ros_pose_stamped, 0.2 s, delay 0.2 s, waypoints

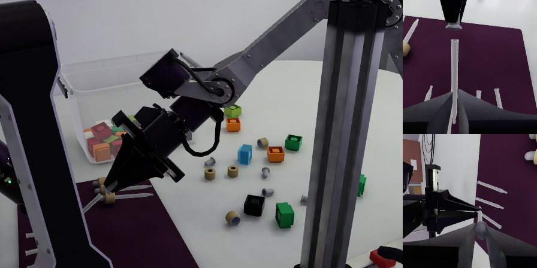R 279 175 100, 4 81 -59, 0 -59 -81, 10. L 280 252 57, -4 -58 -82, -100 5 1, 5. Camera -355 355 518, 79 -42 -46, -47 -88 0
right_pose: {position: {x: 0.2785, y: 0.1748, z: 0.0999}, orientation: {x: -0.892, y: 0.007, z: -0.017, w: 0.452}}
right_gripper: {position: 0.0098}
left_pose: {position: {x: 0.2795, y: 0.2521, z: 0.0568}, orientation: {x: 0.658, y: -0.689, z: 0.205, w: 0.224}}
left_gripper: {position: 0.0049}

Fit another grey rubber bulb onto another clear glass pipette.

right_pose: {position: {x: 0.2777, y: 0.1842, z: 0.0970}, orientation: {x: -0.895, y: 0.008, z: -0.021, w: 0.446}}
right_gripper: {position: 0.0000}
left_pose: {position: {x: 0.2792, y: 0.2519, z: 0.0570}, orientation: {x: 0.658, y: -0.690, z: 0.205, w: 0.221}}
left_gripper: {position: 0.0000}
